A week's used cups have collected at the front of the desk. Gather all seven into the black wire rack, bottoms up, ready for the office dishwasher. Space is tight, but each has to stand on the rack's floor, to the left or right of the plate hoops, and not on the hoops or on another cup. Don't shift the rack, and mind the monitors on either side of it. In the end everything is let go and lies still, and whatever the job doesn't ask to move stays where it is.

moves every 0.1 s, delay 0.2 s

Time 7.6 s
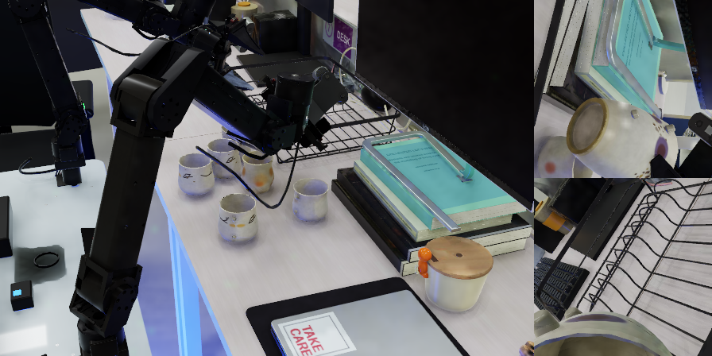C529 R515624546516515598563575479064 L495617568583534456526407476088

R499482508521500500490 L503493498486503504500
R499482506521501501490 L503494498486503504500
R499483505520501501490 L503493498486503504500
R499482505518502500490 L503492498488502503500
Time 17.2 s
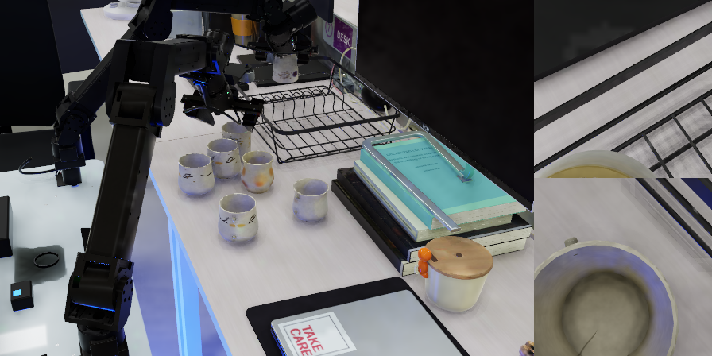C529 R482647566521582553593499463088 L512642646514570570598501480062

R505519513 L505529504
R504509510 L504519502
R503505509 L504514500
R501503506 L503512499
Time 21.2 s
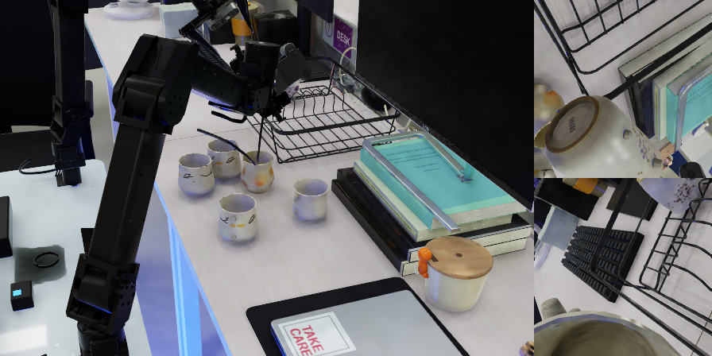C529 R496620571504518598549585483063 L483609589557567453580442515087

R504484500518504511490 L502492488481503491500
R505487499517505511490 L502493489480503491500
R505486498517505511490 L503495490480502491500
R504485498515504509490 L504496491482502492500
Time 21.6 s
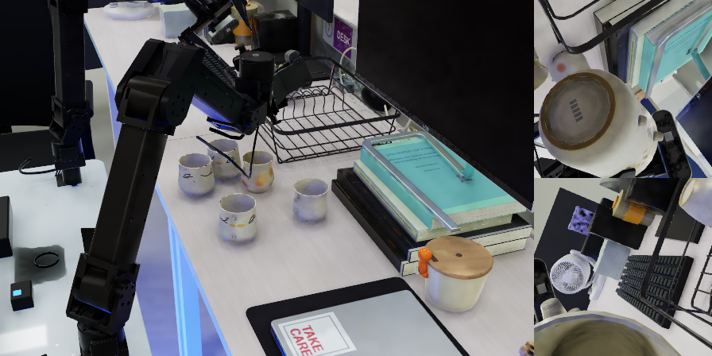C529 R497618571507500600536593497063 L483608586561550438576440527087

R503485499513503508490 L505495492485502493500
R502487499509502504490 L503495495490502496500
R501490499506502502490 L501495497494501498500
R500492499504501500490 L500495497496501499500
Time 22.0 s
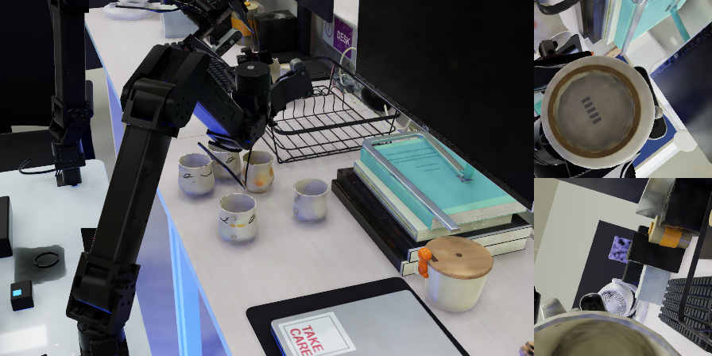C529 R498616571511489599526596508063 L484609584563535431572440535087

R500493499 L500495497497501498500
R500493499 L500495497497501498500
R500493499 L500495498497500498500
R500495499 L499496498
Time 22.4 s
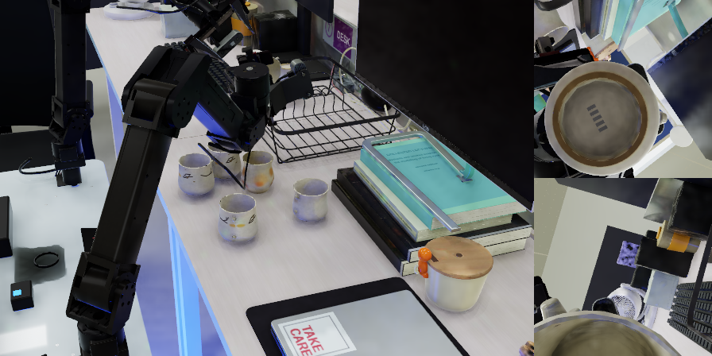C529 R498615571512487599526596509063 L484609584563535430572440535087

R500496499 L499498499
R500498500 L500498499
hold
hold
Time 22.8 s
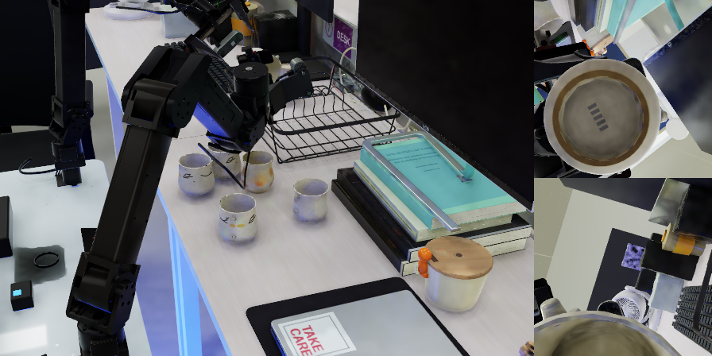C529 R498614571512486598526596511063 L484608583563533430571440536087

hold
hold
L506504494
L513508488499501501500
L520512483
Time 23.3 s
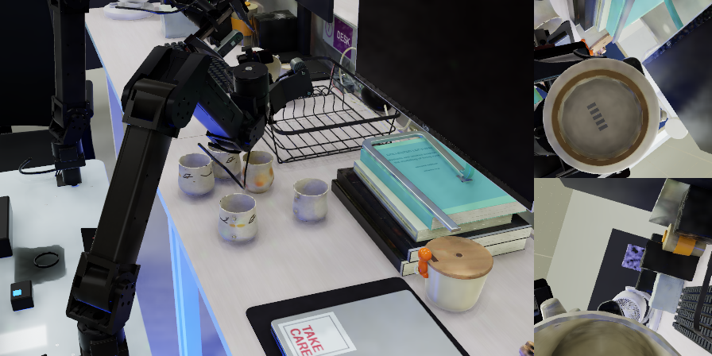C529 R498614571512486598526596511063 L485608583564532430571440537087

L522514483
L523515485
L522513487
L516509491
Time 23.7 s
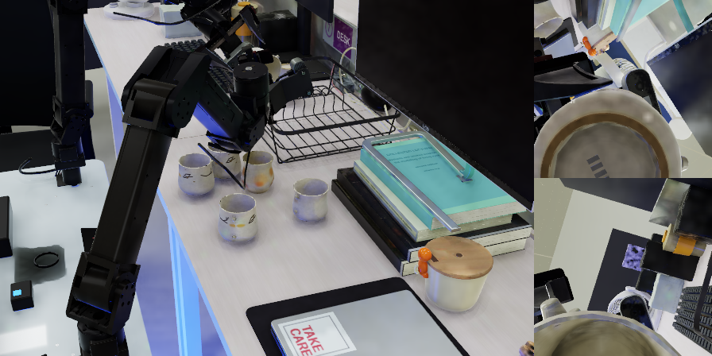C529 R498614571512486598526596511063 L492613575561531428573442536087

L511506496
L507504500502498500460
L504503502502498500460
L503503502502499500472
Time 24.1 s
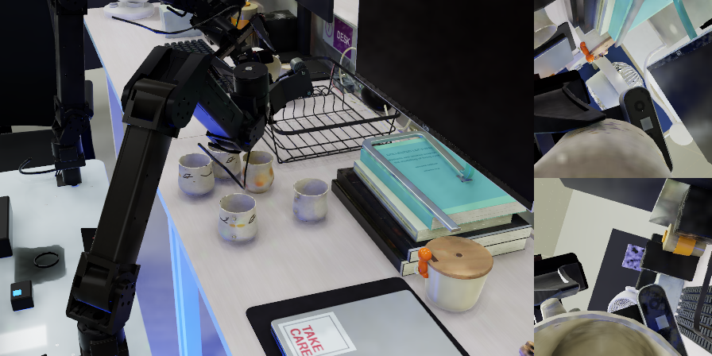C529 R498614571512486598526596511063 L496615572562531428572441537075

L502503502502499500485
L502503502502499500485
L502503502501499501485
R500500500500500500527 L502503502
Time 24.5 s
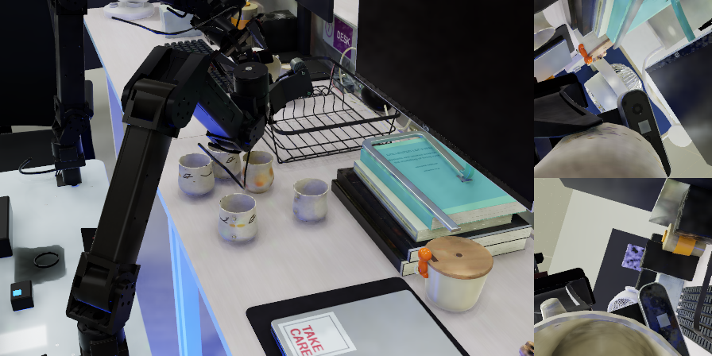C529 R498614571512486598526596511063 L496615572562531428572441537062

R500500500500500500527 L502503502
R500501500499500500519 L501501501
R500504500 L500498499
R500504500 L499497499
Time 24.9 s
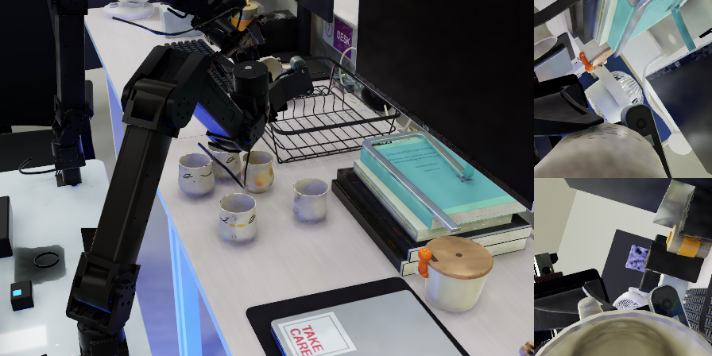C529 R498613571512484598527596512087 L496616573563534430572442537062

R500504500 L499497499
R500503500 L499497499
R503502494497500499500 L496498505501501500490
R506502488496500498500 L493498511503501501490
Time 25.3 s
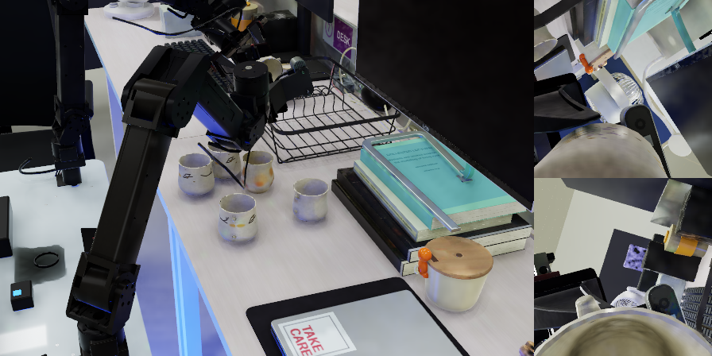C529 R498614571512485598526596511087 L496616573563534430572442537062

R500506478490498495500 L491502523509500504490
R493511470485497493500 L490507532515500507490
R481515472482497492500 L493512537518500509490
R473518477482496492500 L495515537518501509490
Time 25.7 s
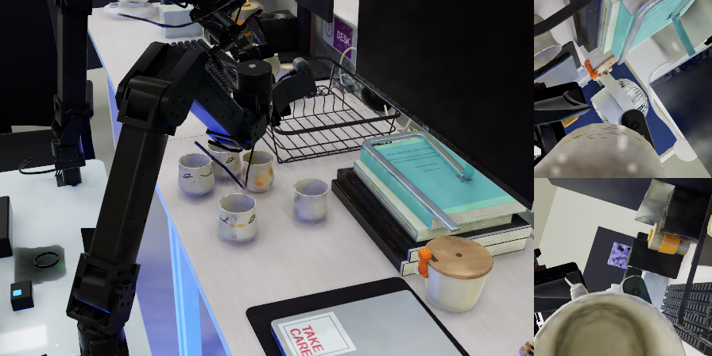C529 R499614563512495599531595501087 L495615581562542433574441531062

R469523480481496492500 L496515537518501509490
R470524479481497492500 L496514537518501510490
R471522478481497492500 L497513538518501510490
R472522478481498492500 L497513538518501510490
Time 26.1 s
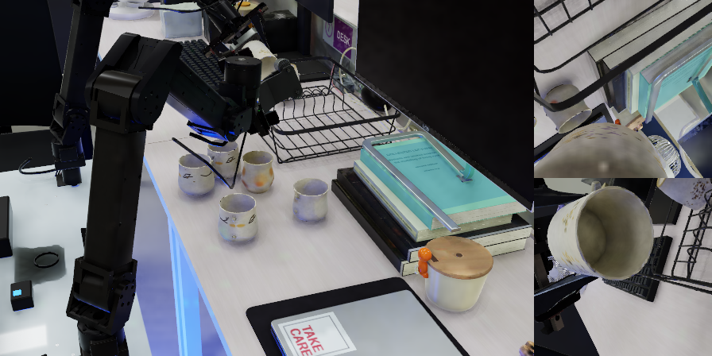C529 R488619554508516598540590482087 L495619595556561445580443518062

R472522478481498492500 L496513538518500510490
R472524478480498492500 L495513538518500510490
R473523477480498492500 L495512537518500511490
R473523477480498492500 L496512537518500511490
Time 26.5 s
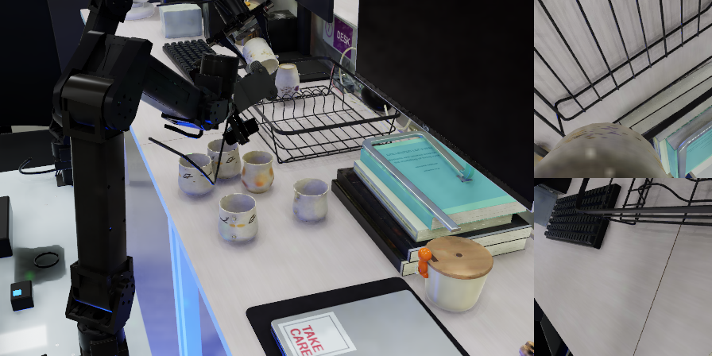C529 R477625546507536593550579465087 L495622609549577460585448506062

R476522479481498492500 L495511532518500511490
R478521480480498492500 L495510528518500511490
R483518482480498492500 L494509524518500511490
R486514485481498492500 L495508521519500511490
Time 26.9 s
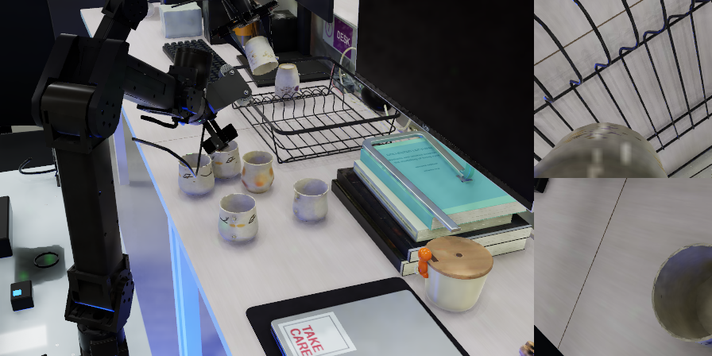C529 R468631538509556583559564450087 L496625622540589478591458496062

R489512487481498492500 L495507518519500511490
R490512488481498492500 L495505517519500511490
R493512490480498492500 L495504516519500511490
R494513490479498492500 L495504515520500511490
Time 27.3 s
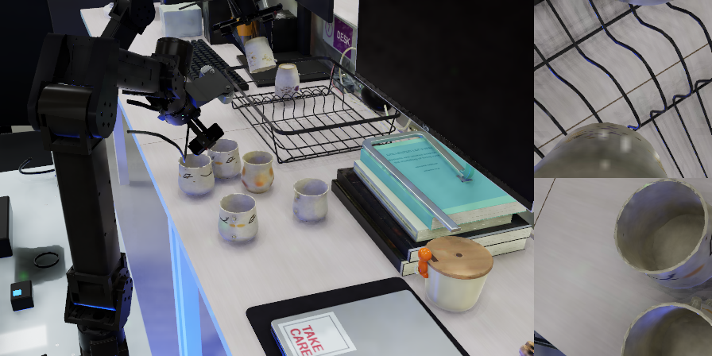C529 R463633534514570570566546441087 L495627628530595498594470487062

R495512490479498492500 L495503514520500511490
R495511490480498492500 L496502515520499510490
R496511490480498492500 L495500515521499510490
R497510490479498491500 L495499515521499510490
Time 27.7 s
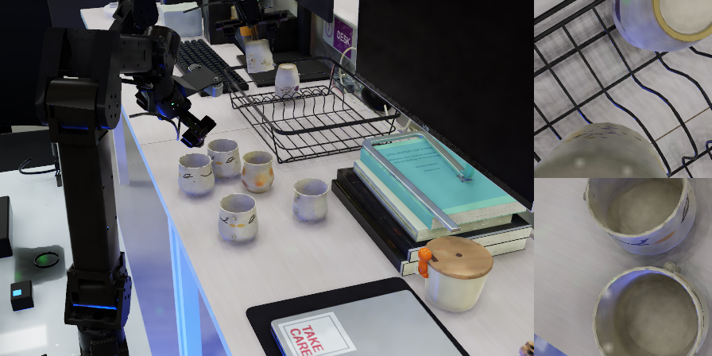C529 R460634531520583553572524435087 L495629631519597517597484481062

R497510490482498492500 L495495515519499508490
R496510490484499494500 L495494515517499506490
R498508493490500497500 L495494512512499504490
R500506495494500498500 L495494510508499503490
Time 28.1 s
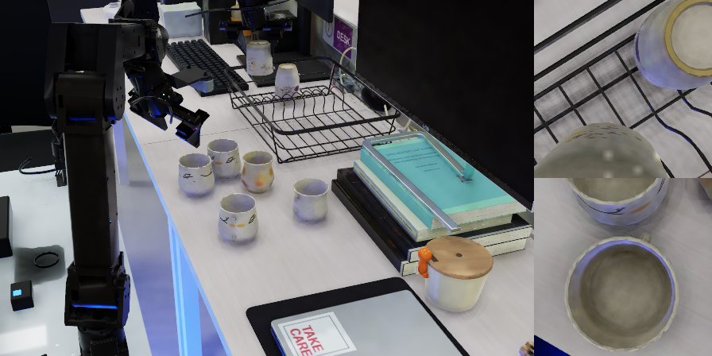C529 R458636529526589536575505434087 L495631633511593535598497478062

R502505497497501499500 L495494507506499502490
R502504498 L495494506505499502490
R501504498 L495494507505499502490
R501504498 L495494506505499502490
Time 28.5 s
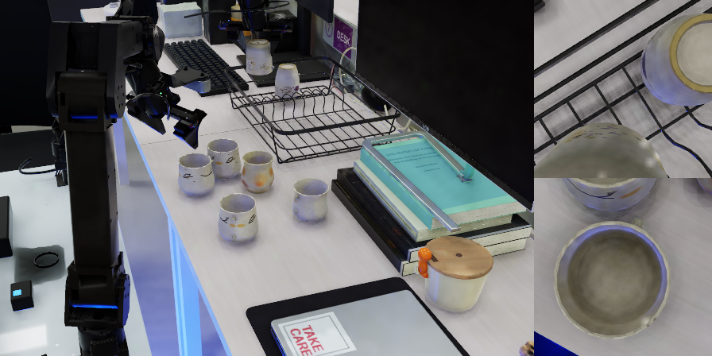C529 R458636529527590534576502435087 L495631634510592537598498479062

R501503498 L495496505504499502490
R501502499 L497497502
L498499501
hold
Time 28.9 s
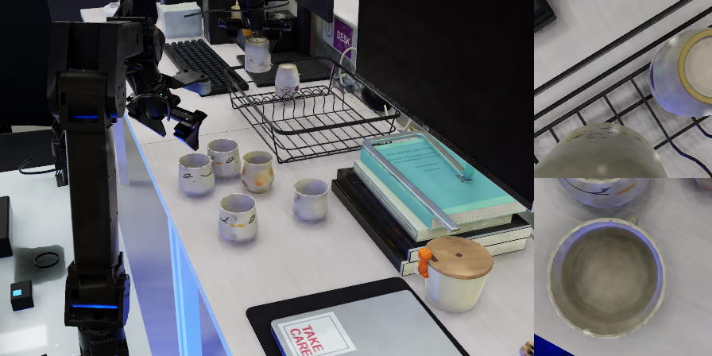C529 R458637528528591532576500434087 L494629636509591541598500479062

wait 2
R504508503 L500509503
R507516507 L501518505
R510525511 L504528508
R510529513 L506532510
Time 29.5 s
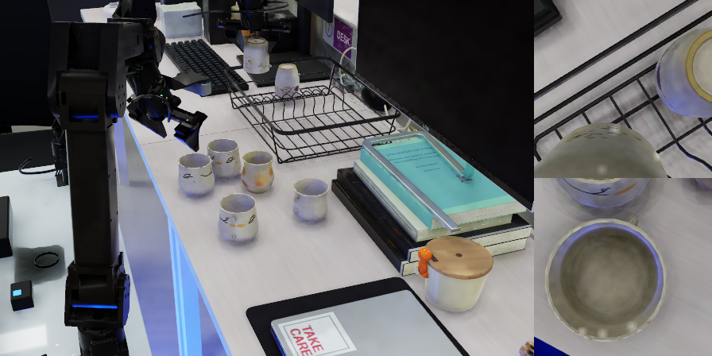C529 R459640529528591531575500434087 L494633636507591541598502479062

R509530515 L506533510
R508529515 L506532509
R506523512 L505525507
R504517510 L505519505
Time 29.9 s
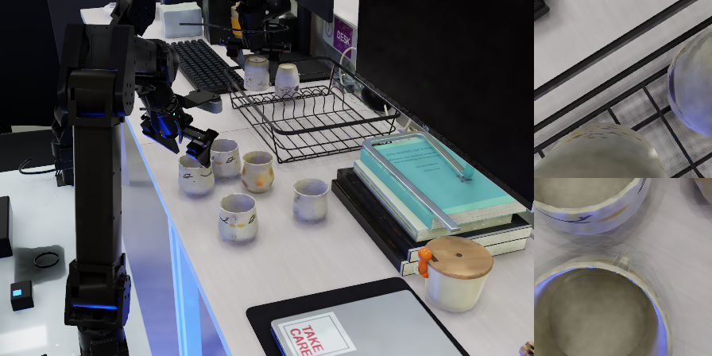C529 R464651533529591530574499433087 L494646638506591541598503479062

R502511507 L504513503
R500508505 L503510502
R499505503 L503506502
R498504502 L502506501
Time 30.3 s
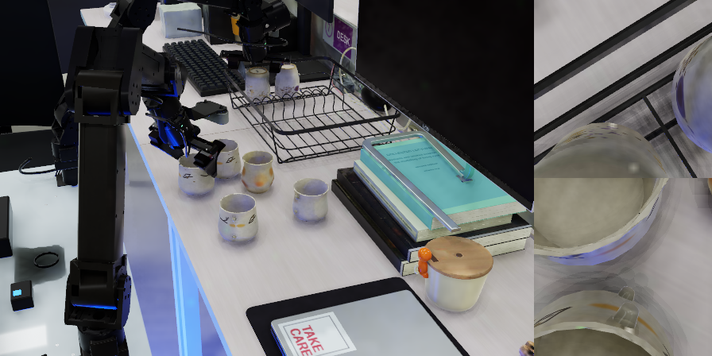C529 R466656535529591531574499433087 L494651639507591542598502479062

R498503502501498501460 L502506501499500499514
R498502501501498501460 L502505500499500499510
R498501501500498501473 L501505500499500499507
R498501501500499501482 L501505500
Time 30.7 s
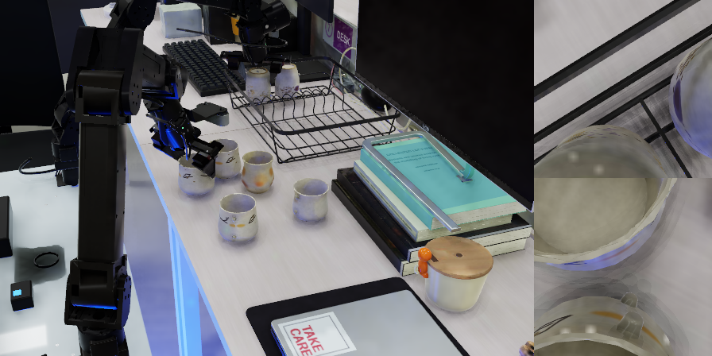C529 R466657536529590532575500433066 L495651639508590543598501479072

R498501500500499501482 L501504500
R498501500500499501482 L501503499
R498494500 L500497495
R498487500 L499491491
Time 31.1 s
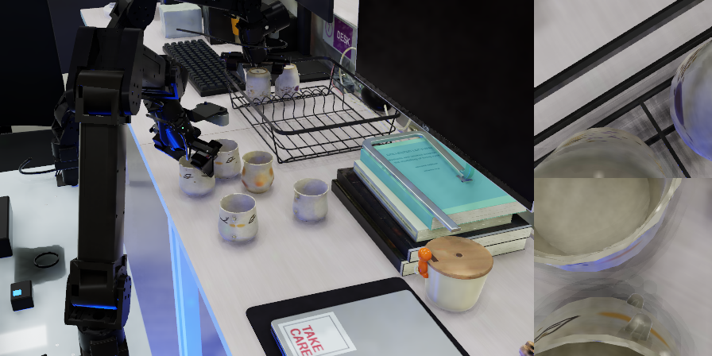C529 R466657536529590532575499434066 L495652639509590542598500479072

R499474499 L496481483
R501461501 L495472476
R502455501503500499490 L495470471495501498500
R503455501503500499490 L493472471492502496500
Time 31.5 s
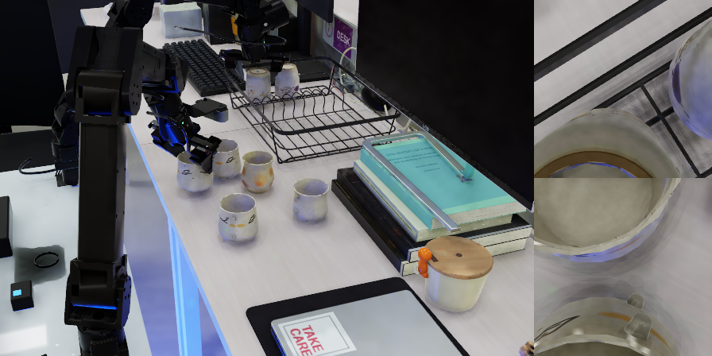C529 R465651536527591531575500434066 L494646635509591541598500478072

R510461506509501500490 L492476469487504494509
R517465513516502501490 L493478467484505493509
R525469520521503501490 L493480464483506493513
R527472525523503501490 L493481464483506493508
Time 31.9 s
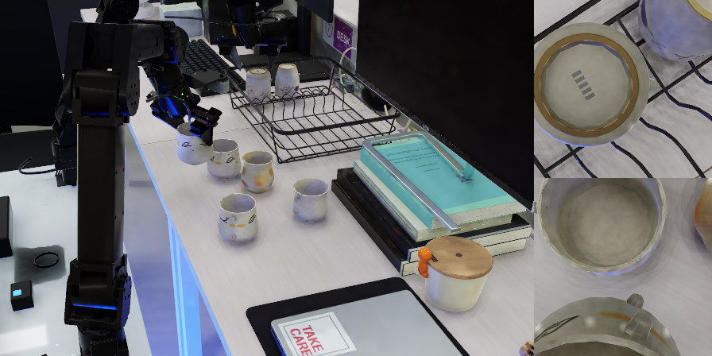C529 R468637538526588539575507434066 L493635624518594529596489474079

R527474527523502501490 L493481464483507492505
R527474528524502501490 L493482463482507492500
R525473528524502500490 L493482463482507492500
R523473527525502500490 L494482462483507492500
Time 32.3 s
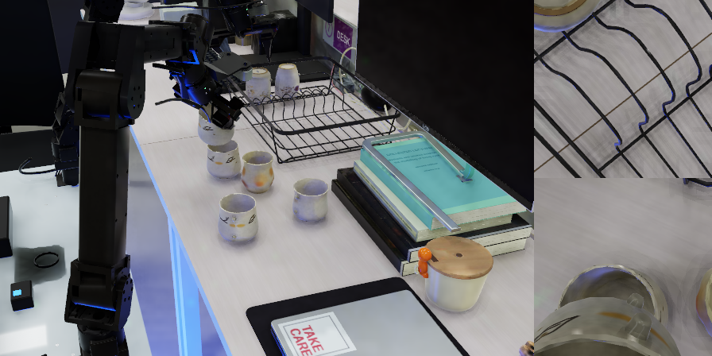C529 R479632546525577559571526435066 L491628611530595507592473471087

R520474524525502501490 L494482463483507492500
R518475521525502501490 L494483463483507492500
R516474518526503501490 L495485467482507492500
R514474517526503501490 L496486471482507492500
